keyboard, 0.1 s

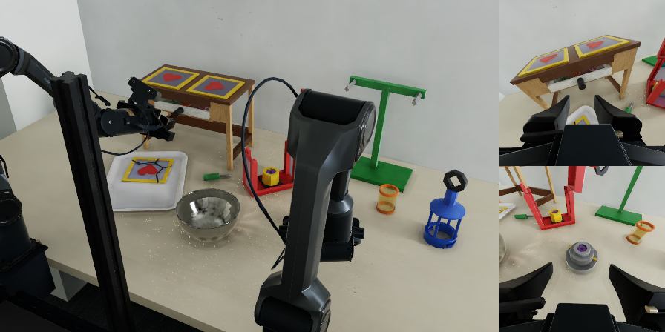R 143 656 778, 4 55 84, 100 1 -5, 99. L -209 547 1055, 45 37 81, 80 25 -55, 43. Camera 706, 0 54 84, 100 0 0

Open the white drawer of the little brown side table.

L> d3 r3 w3 k2 q2 l3 x1
